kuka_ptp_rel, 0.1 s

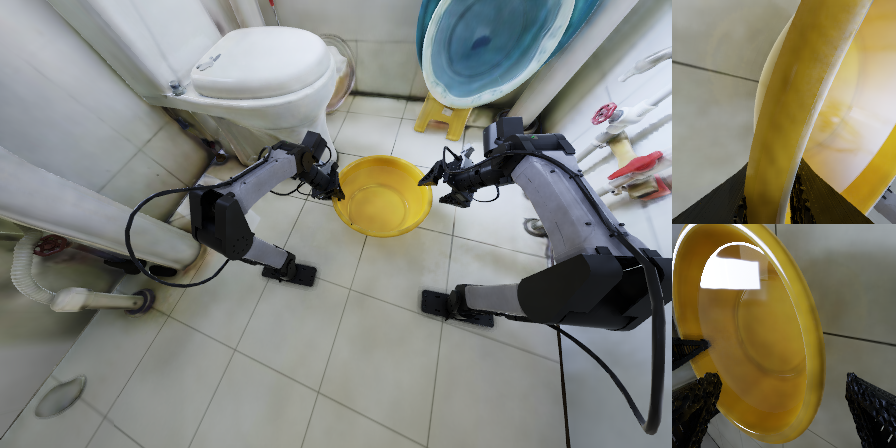R joints 7 84 77 -67 -33 22, 287 -150 202, 16 57 -80, -12 -80 -59, 94. L joints -14 84 65 -57 30 -29, 266 131 142, 8 -53 -85, 17 -83 53, 17. Camera -92 -2 709, 40 20 -89, 22 -97 -12

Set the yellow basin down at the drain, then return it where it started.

R: PTP_REL {A1 -1.73, A2 -0.92, A3 3.35, A4 -2.40, A5 3.71, A6 -3.03}
R: GRIP(93.7)
L: PTP_REL {A1 1.54, A2 -0.55, A3 -0.32, A4 -1.11, A5 0.42, A6 1.81}
L: GRIP(0.0)
